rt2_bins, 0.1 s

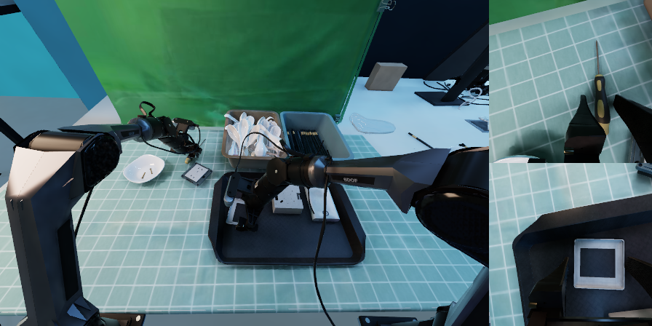R 281 30 27, 4 40 -91, 99 -15 -2, 99. L 533 242 23, 46 -14 -88, -30 -96 -1, 49. Camera 16 32 521, 68 -1 -73, 1 -100 2

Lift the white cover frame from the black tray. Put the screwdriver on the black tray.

0 128 128 127 128 128 128 0 128 128 127 128 128 128 132
